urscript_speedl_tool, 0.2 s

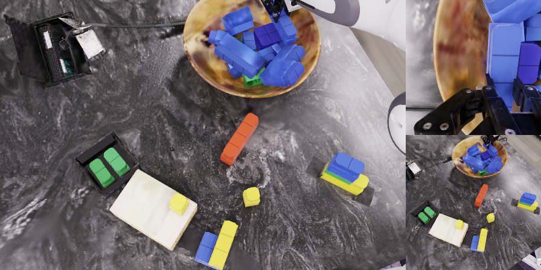R 202 835 676, 1 100 0, -93 1 -37, 25. Camera 930, 0 92 38, 100 0 0

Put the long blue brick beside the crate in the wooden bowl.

speedl(in_tool([0.002, -0.001, 0.002, 0.00, 0.00, 0.00]), a=5)
rq_move(255)
